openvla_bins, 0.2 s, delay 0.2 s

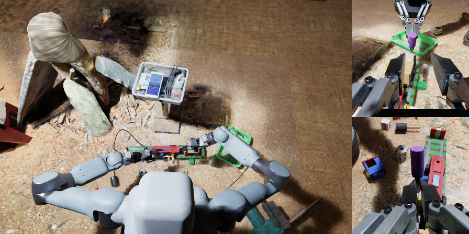R 36 215 1315, -79 38 49, -24 -91 33, 6. L -75 223 1251, 94 -10 33, 23 89 -39, 32. Camera 1568, 0 -40 -92

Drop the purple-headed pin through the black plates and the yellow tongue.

120 131 125 125 123 130 0 128 127 128 128 128 128 80
